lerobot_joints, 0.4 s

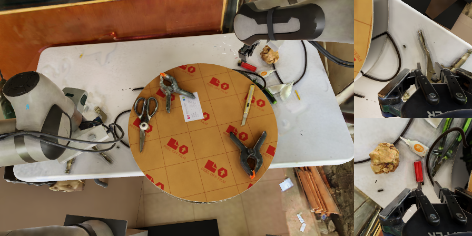R joints -4 39 19 -95 -18 132 -35, 672 -160 76, 2 -2 -100, -85 53 -3, 34. L joints 10 -13 -1 -172 -3 158 -26, 302 354 67, -1 -1 -100, -61 79 0, 36. Camera 93 21 763, 41 8 -91, 9 -100 -5
{"right_j1.pos": -3.6, "right_j2.pos": 38.9, "right_j3.pos": 19.2, "right_j4.pos": -94.7, "right_j5.pos": -17.5, "right_j6.pos": 132.1, "right_j7.pos": -34.7, "right_grip.pos": 38, "left_j1.pos": 10.5, "left_j2.pos": -13.5, "left_j3.pos": -1.3, "left_j4.pos": -172.3, "left_j5.pos": -2.6, "left_j6.pos": 158.4, "left_j7.pos": -26.3, "left_grip.pos": 41}

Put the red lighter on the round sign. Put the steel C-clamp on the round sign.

{"right_j1.pos": -4.4, "right_j2.pos": 44.0, "right_j3.pos": 20.3, "right_j4.pos": -88.7, "right_j5.pos": -17.6, "right_j6.pos": 129.7, "right_j7.pos": -41.4, "right_grip.pos": 38, "left_j1.pos": 13.5, "left_j2.pos": -12.0, "left_j3.pos": -1.7, "left_j4.pos": -172.9, "left_j5.pos": 0.0, "left_j6.pos": 161.3, "left_j7.pos": -29.0, "left_grip.pos": 41}
